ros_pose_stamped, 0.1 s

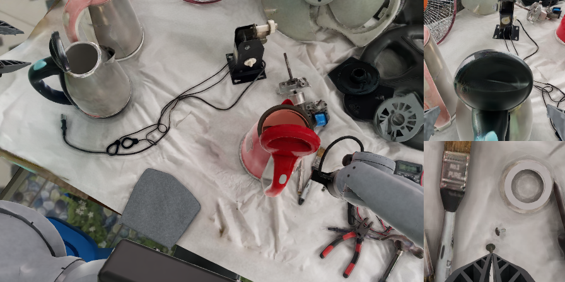R 362 -240 47, 14 0 -99, 0 -100 0, 0. L 355 529 299, 53 -60 -60, -76 -65 -2, 82. Camera 97 -5 942, 30 11 -95, 34 -94 0
right_pose: {position: {x: 0.3620, y: -0.2398, z: 0.0465}, orientation: {x: -0.998, y: 0.001, z: -0.070, w: 0.000}}
right_gripper: {position: 0.0000}
left_pose: {position: {x: 0.3546, y: 0.5289, z: 0.2986}, orientation: {x: 0.811, y: -0.376, z: 0.411, w: 0.178}}
left_gripper: {position: 0.0817}

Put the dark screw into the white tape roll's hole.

right_pose: {position: {x: 0.3609, y: -0.2388, z: 0.0408}, orientation: {x: -0.998, y: 0.001, z: -0.070, w: 0.000}}
right_gripper: {position: 0.0170}
left_pose: {position: {x: 0.3545, y: 0.5291, z: 0.2986}, orientation: {x: 0.811, y: -0.376, z: 0.411, w: 0.178}}
left_gripper: {position: 0.0824}
